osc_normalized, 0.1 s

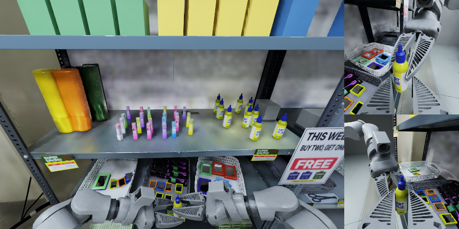R 369 -1 202, 23 88 -42, 97 -25 0, 30. L 366 -1 160, 22 -84 -50, -97 -26 0, 49. Base. Camera 54 23 749, 89 0 -45, 0 -100 0

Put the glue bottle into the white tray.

[0.000, 0.000, 0.000, 0.000, 0.000, 0.000, 0.68, 0.009, 0.002, -0.003, 0.002, -0.003, 0.007, 0.16, 0.000, 0.000, 0.000]
